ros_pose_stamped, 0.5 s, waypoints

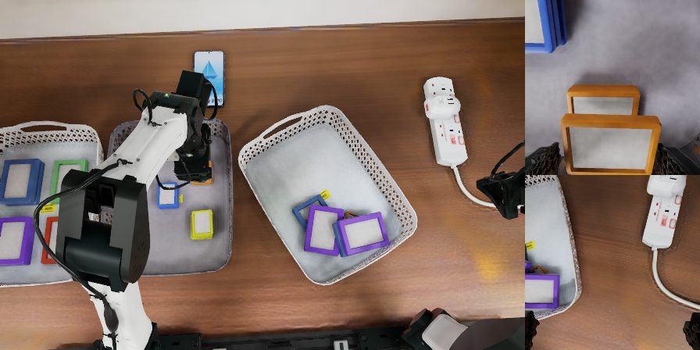R 241 -373 261, 53 23 -82, 24 -96 -11, 88. L 375 151 58, 6 -3 -100, 100 0 6, 57. Camera 16 28 905, 36 -1 -93, -4 -100 -1
right_pose: {position: {x: 0.2410, y: -0.3727, z: 0.2615}, orientation: {x: -0.948, y: -0.102, z: -0.287, w: 0.090}}
right_gripper: {position: 0.0876}
left_pose: {position: {x: 0.3751, y: 0.1515, z: 0.0580}, orientation: {x: 0.705, y: 0.708, z: 0.012, w: 0.031}}
left_gripper: {position: 0.0569}

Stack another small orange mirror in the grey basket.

right_pose: {position: {x: 0.2412, y: -0.3726, z: 0.2615}, orientation: {x: -0.948, y: -0.102, z: -0.287, w: 0.089}}
left_pose: {position: {x: 0.3739, y: 0.1493, z: 0.0318}, orientation: {x: 0.707, y: 0.707, z: -0.003, w: 0.004}}
left_gripper: {position: 0.0462}
